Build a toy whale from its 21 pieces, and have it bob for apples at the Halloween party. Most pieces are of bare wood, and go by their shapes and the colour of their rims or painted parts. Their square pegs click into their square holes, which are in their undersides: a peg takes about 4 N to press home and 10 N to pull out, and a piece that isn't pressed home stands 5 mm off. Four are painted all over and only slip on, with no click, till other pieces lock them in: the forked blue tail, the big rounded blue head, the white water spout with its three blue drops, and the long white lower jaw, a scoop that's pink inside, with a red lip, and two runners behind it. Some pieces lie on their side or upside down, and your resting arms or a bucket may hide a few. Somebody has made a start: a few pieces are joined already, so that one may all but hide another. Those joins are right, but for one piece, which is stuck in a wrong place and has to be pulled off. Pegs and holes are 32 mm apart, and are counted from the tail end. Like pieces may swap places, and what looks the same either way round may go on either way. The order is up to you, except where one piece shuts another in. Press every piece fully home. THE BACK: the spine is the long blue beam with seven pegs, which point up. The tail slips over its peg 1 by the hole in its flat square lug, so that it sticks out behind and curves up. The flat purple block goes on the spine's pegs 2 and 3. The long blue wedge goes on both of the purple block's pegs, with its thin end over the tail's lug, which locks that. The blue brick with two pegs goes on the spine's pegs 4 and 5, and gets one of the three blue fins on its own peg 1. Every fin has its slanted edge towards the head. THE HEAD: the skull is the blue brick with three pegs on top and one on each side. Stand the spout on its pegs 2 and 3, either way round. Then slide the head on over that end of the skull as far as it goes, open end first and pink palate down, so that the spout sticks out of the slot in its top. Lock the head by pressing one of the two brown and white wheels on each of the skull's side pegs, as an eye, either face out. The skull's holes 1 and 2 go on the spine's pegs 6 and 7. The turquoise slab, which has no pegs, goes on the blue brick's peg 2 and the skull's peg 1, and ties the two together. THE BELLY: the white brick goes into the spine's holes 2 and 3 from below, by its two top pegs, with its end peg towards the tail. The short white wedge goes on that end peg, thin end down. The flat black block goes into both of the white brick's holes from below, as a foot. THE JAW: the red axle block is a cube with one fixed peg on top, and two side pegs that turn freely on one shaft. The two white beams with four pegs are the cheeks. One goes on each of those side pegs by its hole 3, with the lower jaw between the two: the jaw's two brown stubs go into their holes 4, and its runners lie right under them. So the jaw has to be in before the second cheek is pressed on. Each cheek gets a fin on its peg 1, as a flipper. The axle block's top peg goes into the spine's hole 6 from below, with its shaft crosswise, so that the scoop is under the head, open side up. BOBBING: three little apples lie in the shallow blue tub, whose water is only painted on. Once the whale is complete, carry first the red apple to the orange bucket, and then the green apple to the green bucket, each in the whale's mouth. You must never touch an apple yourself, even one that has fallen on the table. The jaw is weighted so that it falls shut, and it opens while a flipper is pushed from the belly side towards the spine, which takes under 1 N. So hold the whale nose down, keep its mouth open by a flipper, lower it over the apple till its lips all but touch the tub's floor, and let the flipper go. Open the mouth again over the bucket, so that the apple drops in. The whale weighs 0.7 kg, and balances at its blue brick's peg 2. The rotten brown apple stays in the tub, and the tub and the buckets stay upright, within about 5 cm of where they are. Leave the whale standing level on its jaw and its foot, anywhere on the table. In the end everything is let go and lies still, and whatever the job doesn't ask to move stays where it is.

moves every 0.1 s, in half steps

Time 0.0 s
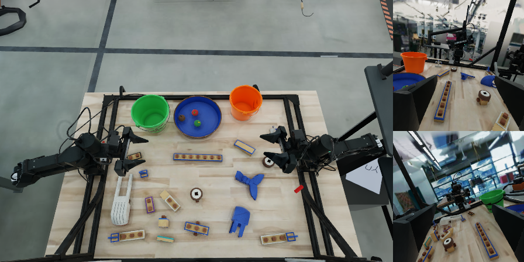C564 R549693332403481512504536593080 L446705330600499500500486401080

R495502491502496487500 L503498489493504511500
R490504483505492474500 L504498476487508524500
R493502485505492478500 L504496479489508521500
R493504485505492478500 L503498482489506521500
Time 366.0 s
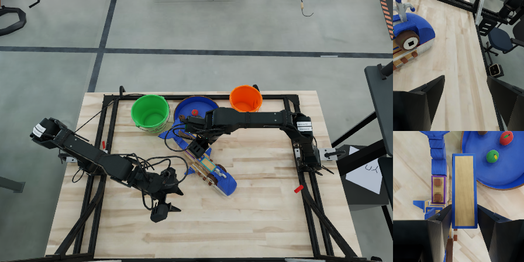C564 R499722346480596518564500576031 L479715284570566473494468406059

R450504486
R458504488500504500490
R465506488
R473506490
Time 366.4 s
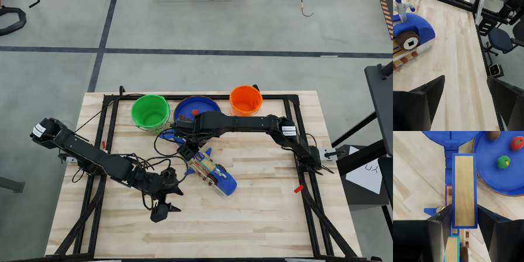C564 R491724343480596518566500575031 L479715284570566473494468406059

R481504492
R490502495500502500490
R495502499
hold
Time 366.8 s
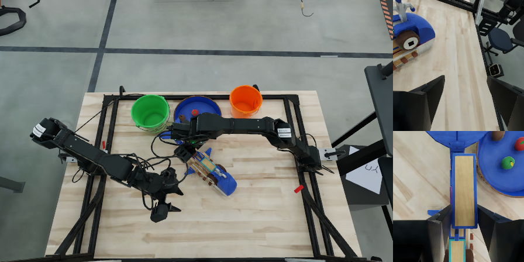C564 R489724342480596518566499575031 L479715284570566473494468406059

hold
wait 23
R500508500
R500528500
R499536498
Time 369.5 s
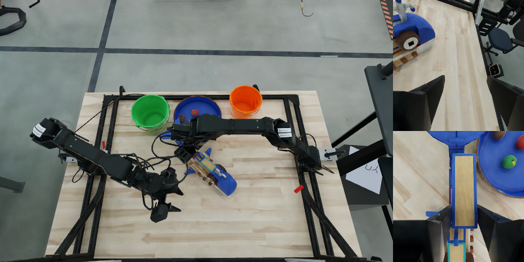C564 R489728342481596518566499575031 L479715284570566473494468406058

R500522500
R500504500
hold
hold
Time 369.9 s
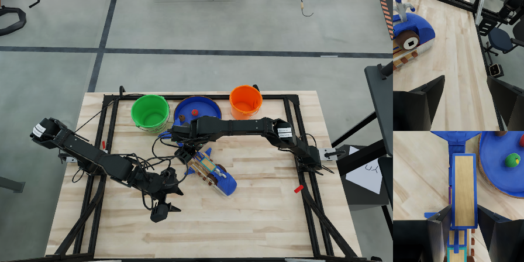C564 R489729342480596518566499575031 L479715284570566473494468406058

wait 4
R500504493
R501514478
R502516473
R502510485
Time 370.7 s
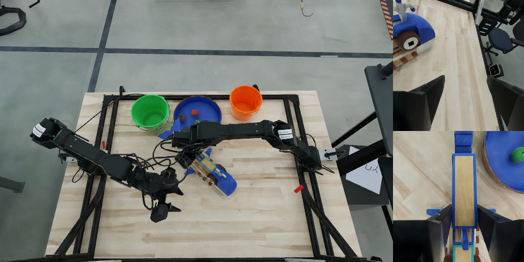C564 R489731339480596518566499575031 L479715284570566473494468406058

hold
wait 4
R497504499
R497506499
R499512498
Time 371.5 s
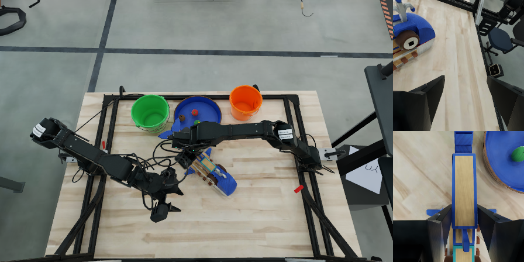C564 R489732339480596518567499575031 L479715284570566473494468406058

R500516500
R500514500
R502510499497500499490
R502510499
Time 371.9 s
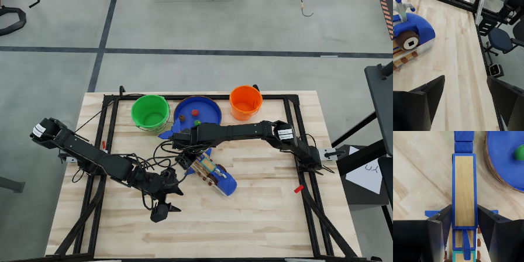C564 R489734339480596518567500575031 L479715284570566473494468406058

R504512500498500497490
R504514500
R505514497
R506516499500500496490
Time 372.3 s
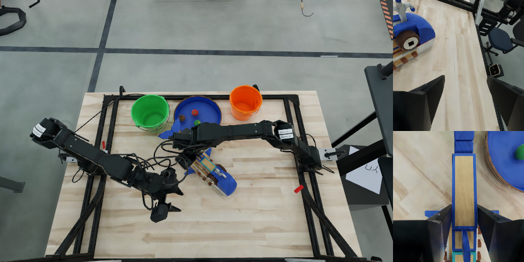C564 R489735339480596518567500575031 L479715284570566473494468406058

R508518498499500494490
R506518499499500494490
R506516499
R506518499
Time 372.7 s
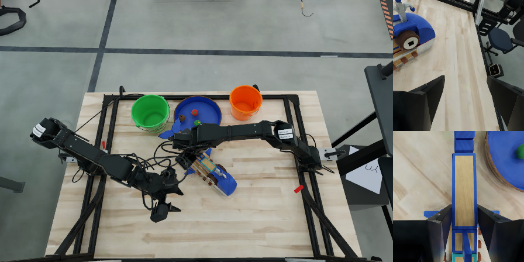C564 R489735339480596518567500575031 L479715284570566473494468406058

R508520498499500494490
R510522497499498491490
R500500500500500500490
hold
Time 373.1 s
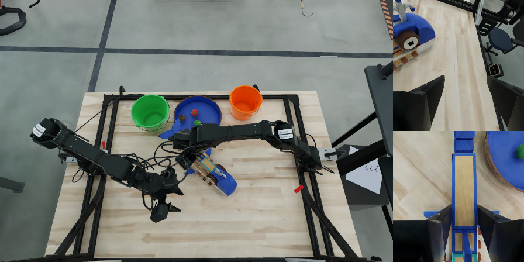C564 R489735339480596518567500575031 L479715284570566473494468406058

R502506499
R504508500
R504508500
R500504500499500498519
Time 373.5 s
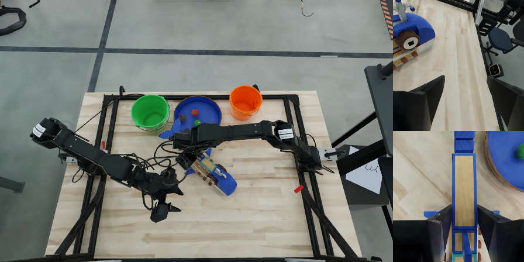C564 R489736339480596518567500575032 L479715284570566473494468406058

R498500501500500500519
R501492497500498500515
R502478496
R504474495
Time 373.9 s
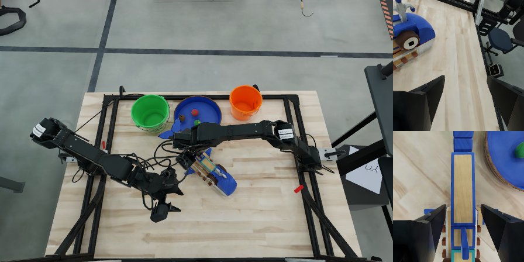C564 R490734338481597517566500575049 L479715284570566473494468406058

R504474495
R506474494
R507472496
R505454497
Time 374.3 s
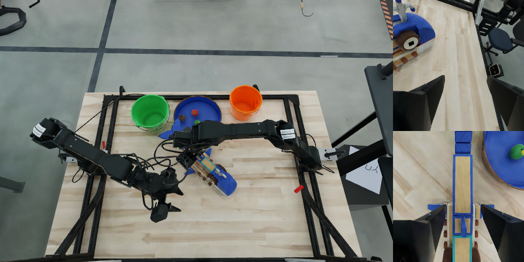C564 R491728337481597517566500575049 L479715284570566473494468406058

R502434499
R501454497
R500484500
R500504500
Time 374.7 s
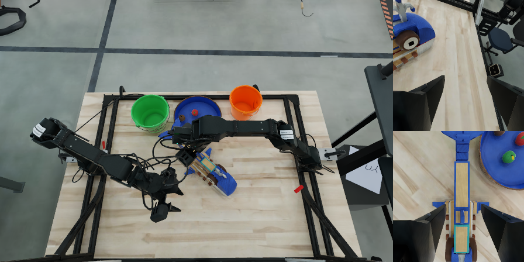C564 R491721337481597517566500575049 L479715284570566473494468406058

hold
hold
hold
R522518478491500489500
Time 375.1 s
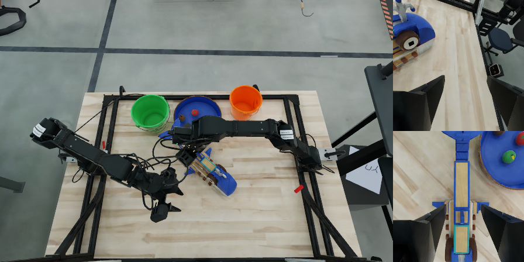C564 R491721337482597517566500575049 L479715284570566473494468406058

R561552438471500468500
R577558426466500462500
R547532458479500477500
R512506488494500494500
